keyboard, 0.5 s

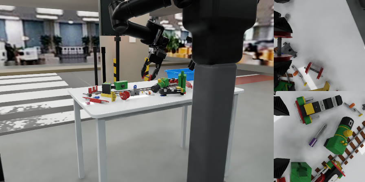R 364 175 1405, -41 90 14, 16 -8 98, 83. L 63 207 1234, -37 92 12, -93 -36 -8, 54. Camera 344, 0 23 97, 100 0 0

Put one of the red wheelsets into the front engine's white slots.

R> x1 L> d28 f3 w20 k8 e20 l3 x42
